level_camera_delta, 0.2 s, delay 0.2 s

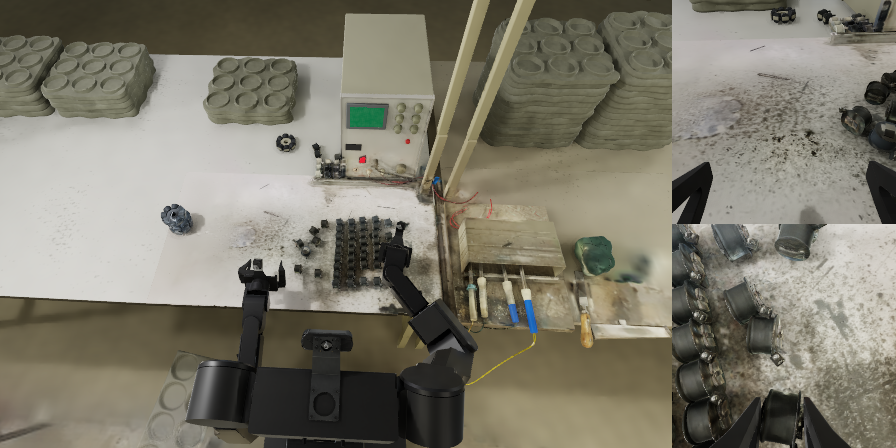R 184 1213 613, 13 85 52, 97 0 -23, 26. L -248 1175 557, 3 32 95, 100 2 -4, 99. Camera 1268, -1 86 52, 100 1 0

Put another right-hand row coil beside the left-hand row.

R501472505505498499487
